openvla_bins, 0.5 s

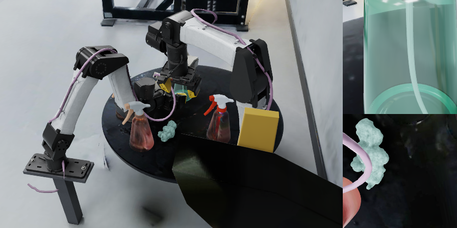R 27 -71 1064, 7 66 74, 92 24 -31, 69. L 9 -91 1335, 63 -36 69, 77 43 -48, 93. Camera 838, 0 -77 -64

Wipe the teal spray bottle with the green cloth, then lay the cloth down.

128 128 128 128 128 128 190 127 128 124 126 129 129 254
